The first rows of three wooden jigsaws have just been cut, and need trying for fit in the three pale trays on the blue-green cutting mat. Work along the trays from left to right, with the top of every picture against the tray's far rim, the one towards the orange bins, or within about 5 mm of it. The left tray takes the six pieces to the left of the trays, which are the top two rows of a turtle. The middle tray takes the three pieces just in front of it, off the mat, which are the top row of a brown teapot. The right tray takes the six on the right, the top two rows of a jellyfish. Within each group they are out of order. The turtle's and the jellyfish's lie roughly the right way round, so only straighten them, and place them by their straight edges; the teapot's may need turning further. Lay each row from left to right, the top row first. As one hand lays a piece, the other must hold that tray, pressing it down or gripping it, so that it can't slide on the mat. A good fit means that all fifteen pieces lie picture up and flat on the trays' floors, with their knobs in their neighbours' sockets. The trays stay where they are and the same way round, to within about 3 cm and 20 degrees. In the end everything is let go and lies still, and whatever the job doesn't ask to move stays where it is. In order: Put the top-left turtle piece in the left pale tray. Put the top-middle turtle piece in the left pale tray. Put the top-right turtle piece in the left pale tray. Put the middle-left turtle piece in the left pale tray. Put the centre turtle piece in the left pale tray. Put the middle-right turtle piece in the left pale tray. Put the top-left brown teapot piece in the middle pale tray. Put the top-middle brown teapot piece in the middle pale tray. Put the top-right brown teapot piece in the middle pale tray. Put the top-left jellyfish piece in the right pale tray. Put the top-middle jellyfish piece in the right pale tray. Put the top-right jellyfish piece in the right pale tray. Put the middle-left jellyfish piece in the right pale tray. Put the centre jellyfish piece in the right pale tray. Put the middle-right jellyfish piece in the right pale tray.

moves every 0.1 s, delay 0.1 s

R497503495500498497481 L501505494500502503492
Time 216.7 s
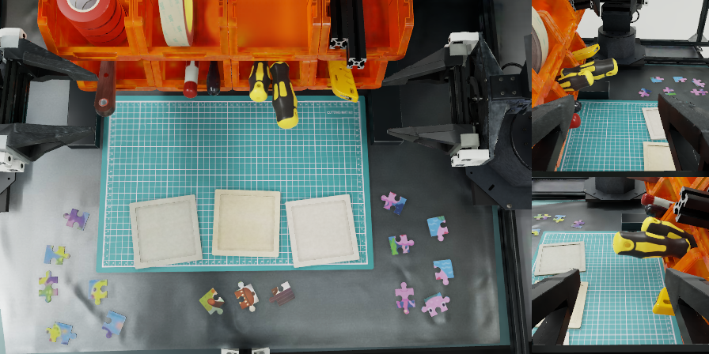C579 R539636298402519498498499600056 L453626295600504501501497400057

R495506489500496494481 L501511488500505506492
R491509479501492490489 L502519477500509511495
R488508469501489487500 L503526471501511515500
R491503475501491491500 L502518478501508512500
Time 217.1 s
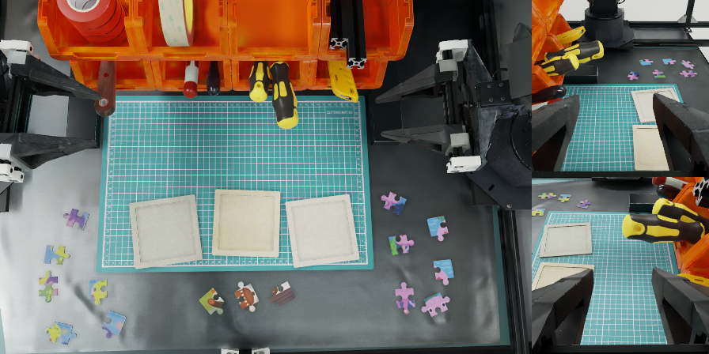C579 R538641293405531492492499600038 L453633289598516492493498400050

R492504474501491491500 L501515477501508512500
R491506470501490489500 L501517474501509513500
R491510464502488486500 L499522468502512516500
R491510462503487485500 L498523468503512517500
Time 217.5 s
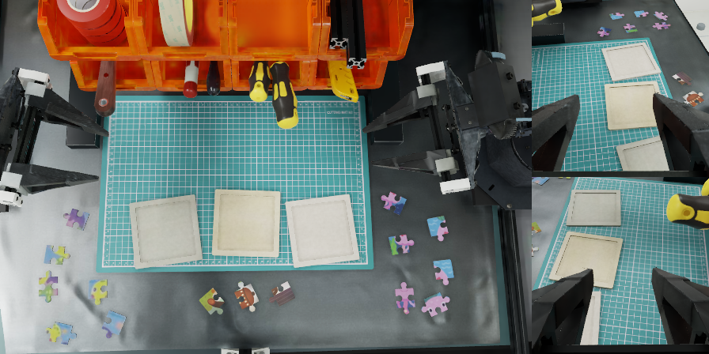C579 R535646284413546483481500598038 L453641280592533482482497402050

R489511464504489484500 L496522469504511517500
R486510465504491483500 L495522470504511517500
R482511466505493483500 L493521471504511518500
R479510467506494483500 L492520472504510518500
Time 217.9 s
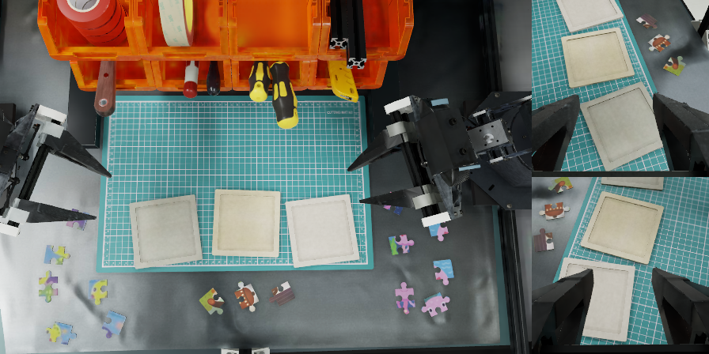C579 R531652274428565478471500596038 L450651270579555472469497405050

R475509469507497484500 L493518473502507519500
R472510471508501485500 L493517473501505520500
R479504480506501491500 L497509482500502513500
R476501484507504494500 L496508483500500513500
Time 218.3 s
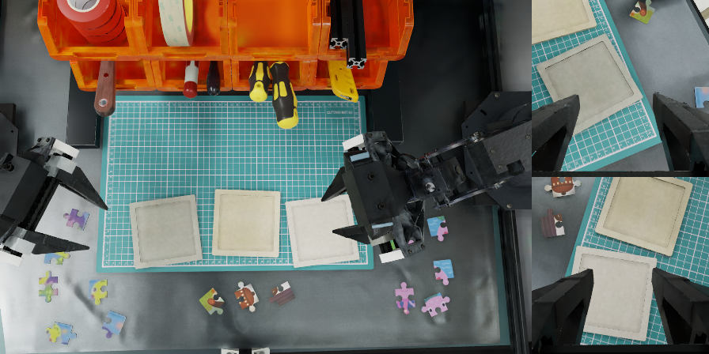C579 R524659265443580484471498596038 L447658262562572469463491407050

R469502486509508495500 L496509481499499515500
R476499487507506497500 L497506484500500511500
R474498488508507500500 L496507483500498512500
R468498490509511502500 L495509481500496516500
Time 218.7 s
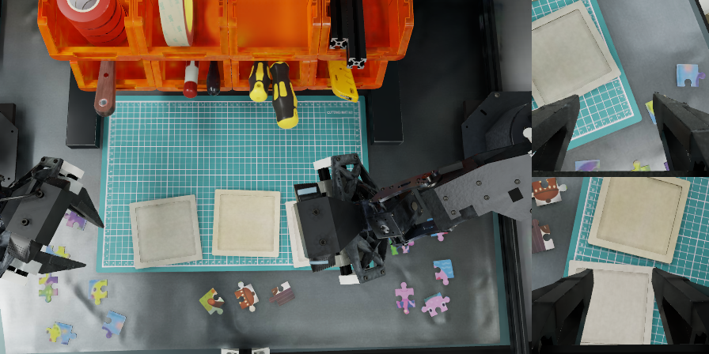C579 R515662263448585497481491598038 L445663257550581470467486407050

R462498491510514505500 L493512478502495518500
R461497491510514507500 L493512478503494519500
R462496493509514510500 L493513479504493518500
R463495493508514512500 L493514480505492518500
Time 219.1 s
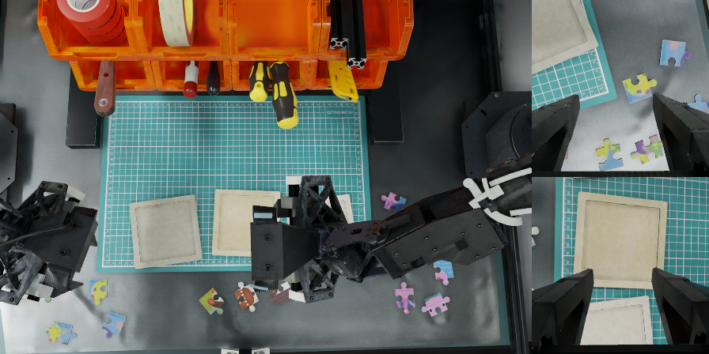C579 R502667262447583518501479598038 L441669250530593476479482404050

R464494493507514515500 L492514481506491516500
R465494492507513516500 L492515483507490516500
R466496492506511517500 L491518485509490515500
R467498491505511518500 L492520487510490514500
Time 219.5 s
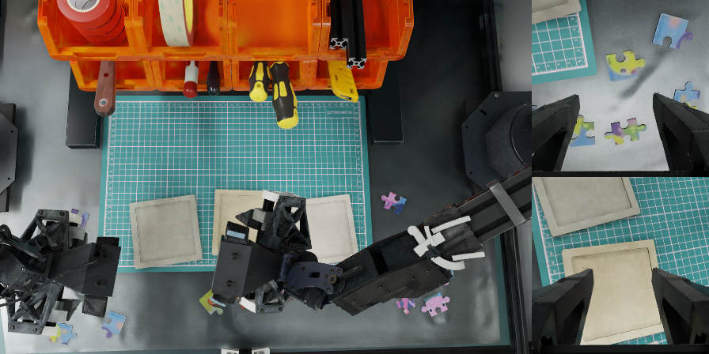C579 R491671262441573536523472593038 L437676245511599488494489401050

R470506492505510518500 L493526491509493511500
R474509492504508517500 L495529495507495508500
R480507492504505514500 L498525498506496505500
R486503493503502511500 L500512497503498502500
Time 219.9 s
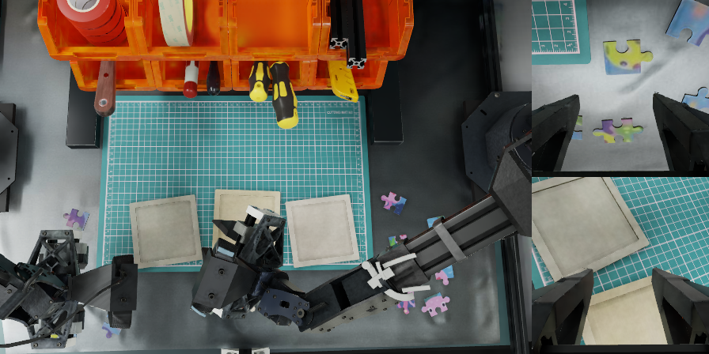C579 R482680262436561547538472588038 L434688243498600500502500400050

R491500493501501508500 L503501496
R494498492500500507500 L503496497
R495495493500500506500 L503494497
R495493492500499506500 L503494497
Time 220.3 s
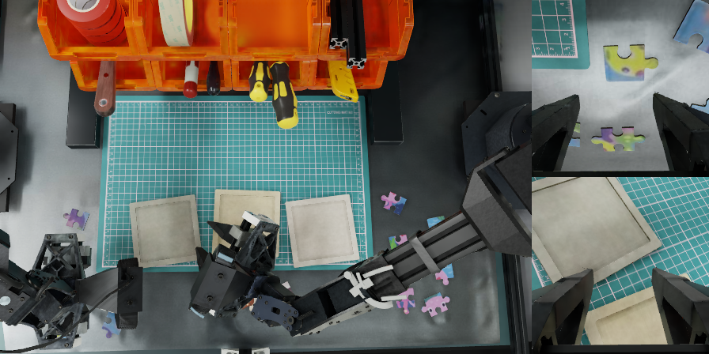C579 R481687262435558550541472587038 L434689243496600501503501400050

R496490492500499505500 L503494497
R496489492500499505500 L503495498
R495489492499499505500 L502496499
R495489492499499506500 L501496499
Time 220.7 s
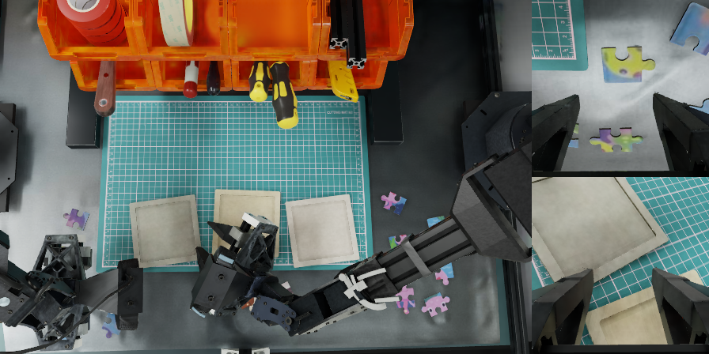C579 R480690262435557551542471586038 L435689242497600501503501400050

R495487492499499506500 L500497499
R496484492499499505500
R496482492499499505500
R496481492499499504500
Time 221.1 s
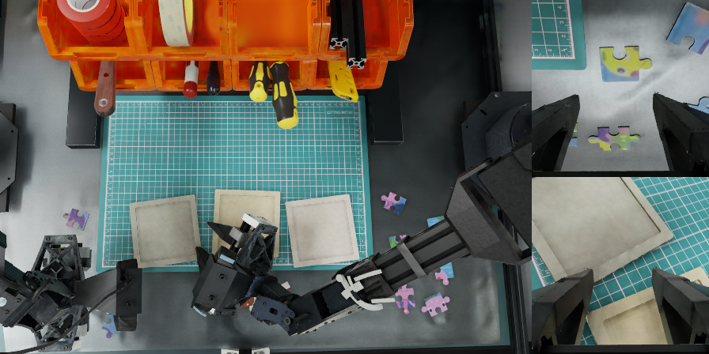C579 R480691262435556551542472586038 L435688242498600500503500400050

R496481491499499504500
R497481492499499504500
R498483493500499504500
R498485495500499503500
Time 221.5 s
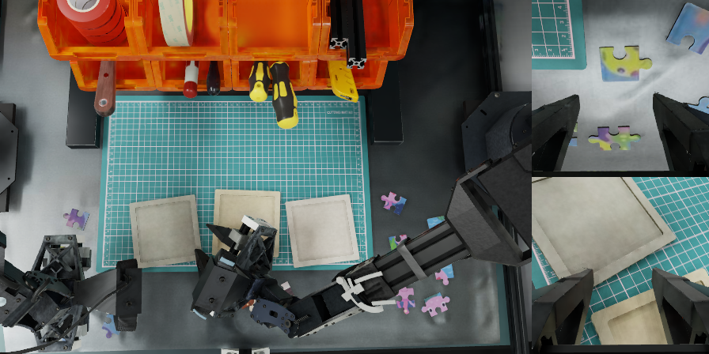C579 R480690261434555551542472586038 L435688242498600500503500400050

R497486497499500503500
R498489499
R499494500
R499497500
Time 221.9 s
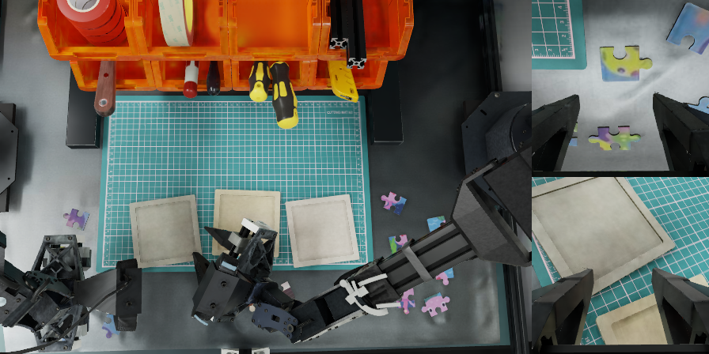C579 R479687260432554550543473586038 L435688242498600500503500400050

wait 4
L503505499
L505509497
L508514496500498500500
L507515496
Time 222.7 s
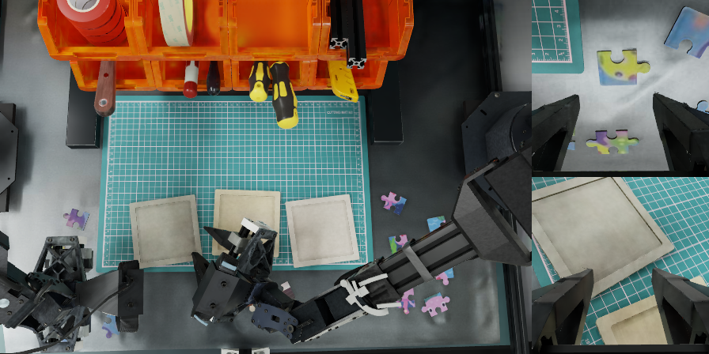C579 R479687260432554550543473586038 L436690241498600500503500400050

L506514497
L505511498
L505510498500498501500
L504508499
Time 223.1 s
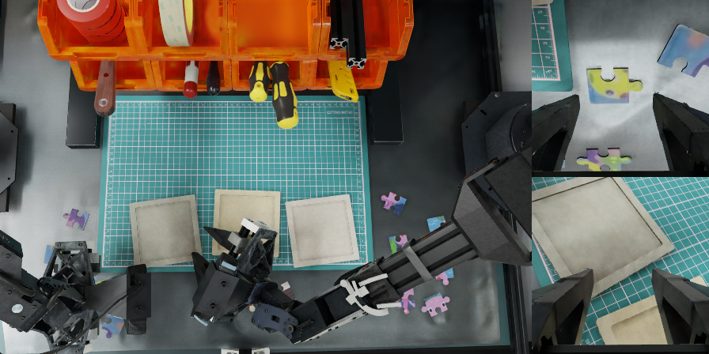C579 R479687260432554550543473586038 L437693240498600500504500400050

L503506501
L501506501
L501506501
L501507502
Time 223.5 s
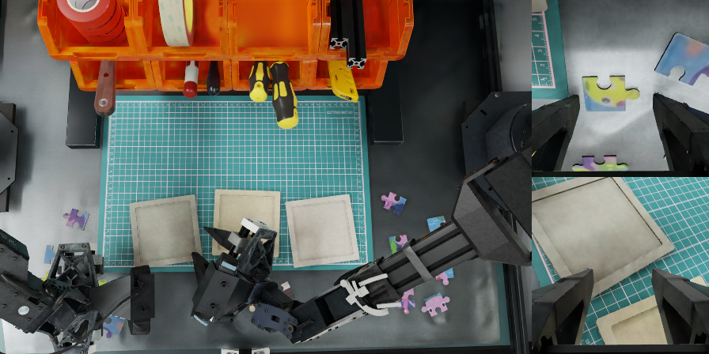C579 R479687260432554550543473586038 L438694239498600500505500400050

L500508502
L499507503
L499507504
L498506504
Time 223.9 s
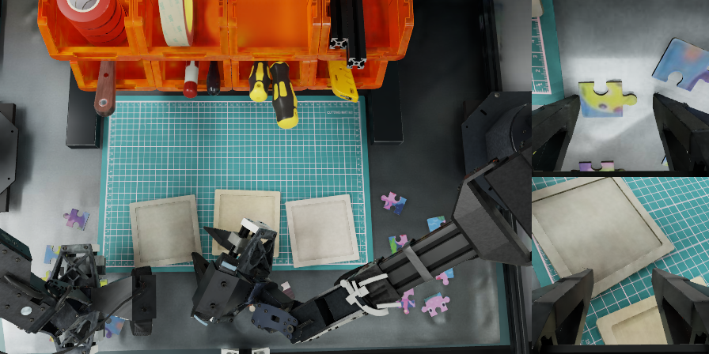C579 R479687260432554550543473586038 L438695239499600499505499400050

L498506505
L498505505
L497505505
L498504503
L499503502
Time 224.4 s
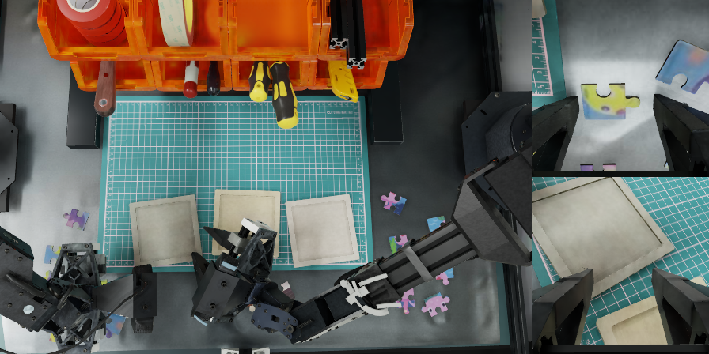C579 R479687260432554550543473586038 L438696240498600500505500400050

L499502502
L499502501
L499502501
L499502501
L499502501
L499502501
L499502501
L499502501
L499502501
L499503502
L498504502
L498504502
L499503502
L499504502
L499504501
L499504501
L499504502
L499503502
L499503502
L499504501
L499504501
L499503502
L498504502
L499504502
L499504502
L499504502
L499503502
L499504502
L499504502
L499504502
L499504502
L499504502501500500485
L499504502501500500485
L498504501500500500491
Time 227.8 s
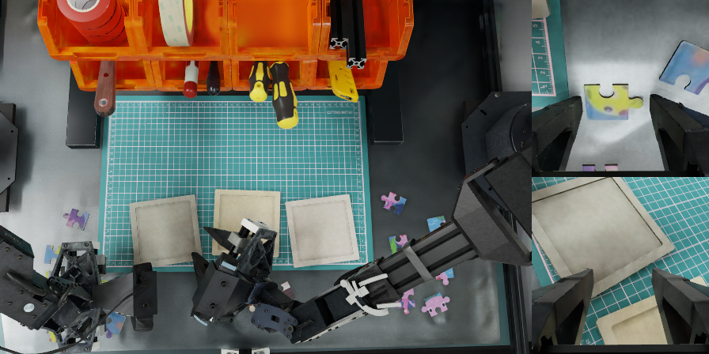C579 R479687260432554550543474586038 L438696240499600500506500400038

L497504500
L498503500
L498503500
R494507493500499500462 L498499500
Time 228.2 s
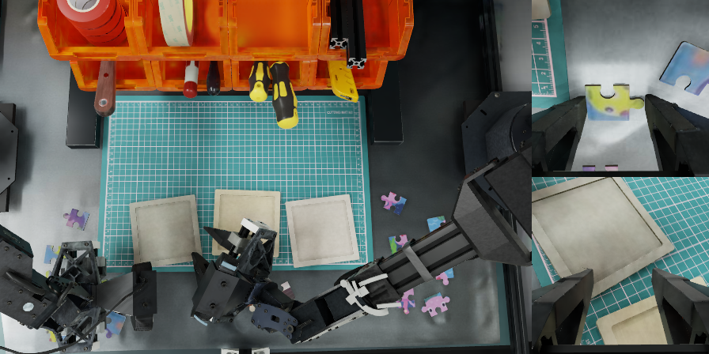C579 R479687260432554550543474586038 L438696240499600499506499400038

R488513485500499500462 L498496500
R490520486501499499475 L500491503
R496527490501499498494 L502486506501500501500
R501524493501499498500 L511481517502499500500
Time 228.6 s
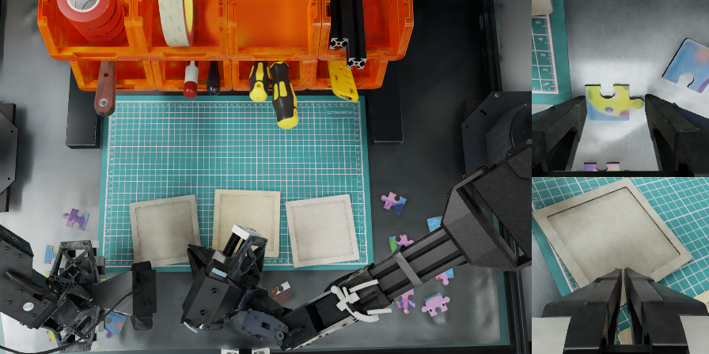C579 R475688257431553549543476587000 L438695241497600501506501400038

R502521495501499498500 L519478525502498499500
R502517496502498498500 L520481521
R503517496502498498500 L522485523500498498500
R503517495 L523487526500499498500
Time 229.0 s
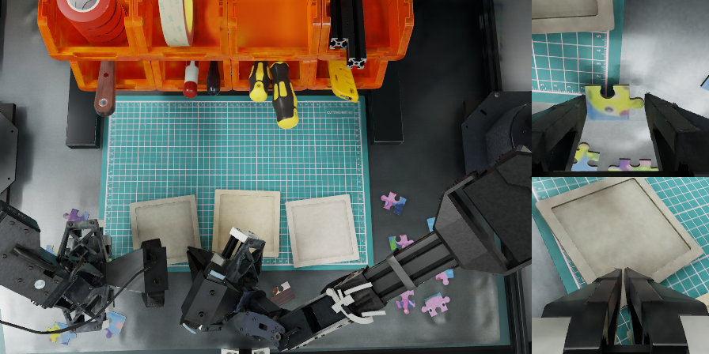C579 R475690256431553549543476587000 L442692250496600503508503400038

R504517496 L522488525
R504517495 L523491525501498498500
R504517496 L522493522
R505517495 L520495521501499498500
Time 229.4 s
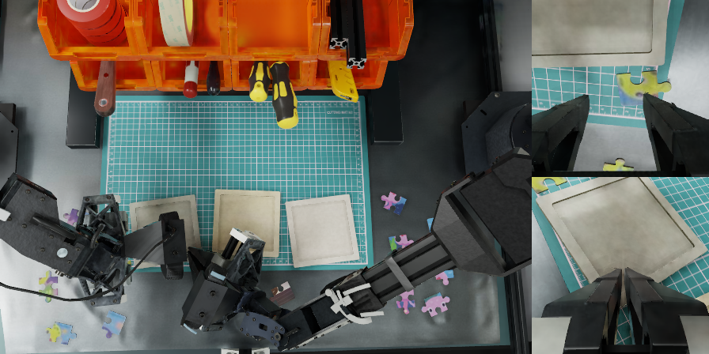C579 R475692256431553549543475587000 L448690259496600504510504401036

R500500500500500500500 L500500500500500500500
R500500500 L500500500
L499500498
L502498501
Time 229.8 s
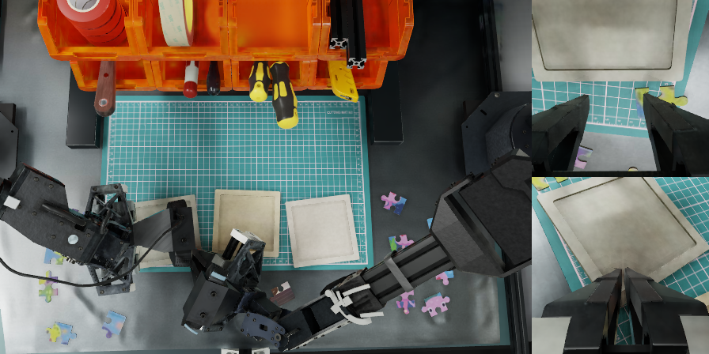C579 R475692256431553549543476587000 L449690261496600504511504401036

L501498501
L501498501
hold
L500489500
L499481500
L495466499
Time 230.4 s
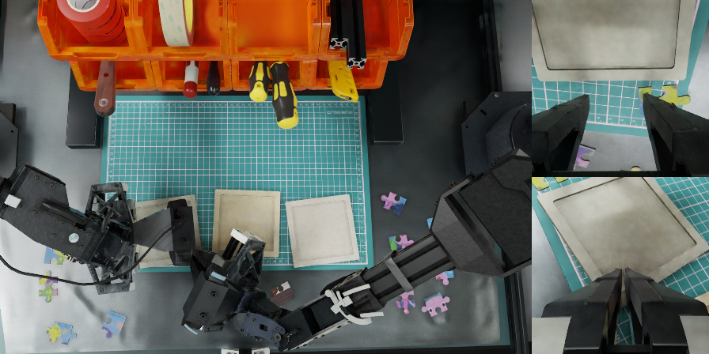C579 R475692256431553549543476587000 L448689262494600505511505401036

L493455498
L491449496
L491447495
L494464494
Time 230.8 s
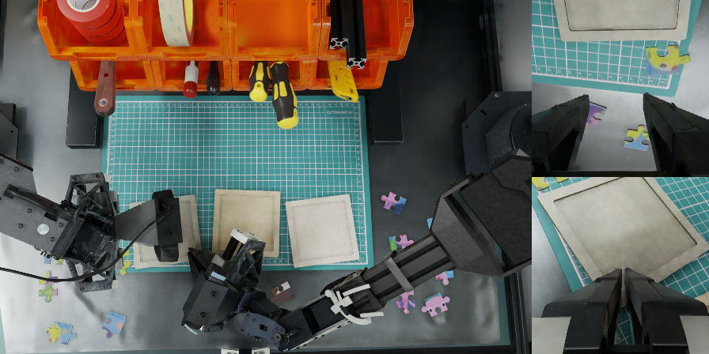C579 R475692256431553549543476587000 L445675262494600505511505401036

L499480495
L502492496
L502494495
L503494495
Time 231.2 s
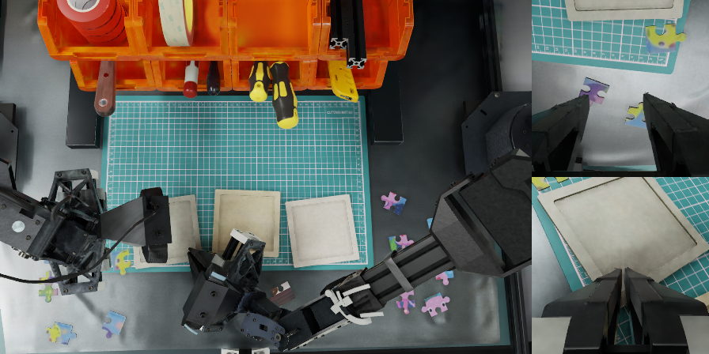C579 R475692256431553549543476587000 L444671262494600505510505401036

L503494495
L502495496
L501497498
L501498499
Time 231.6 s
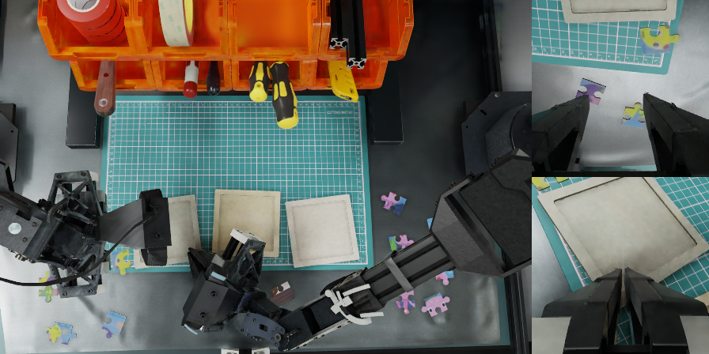C579 R475692256431553549543476587000 L445670261496600504510504401036

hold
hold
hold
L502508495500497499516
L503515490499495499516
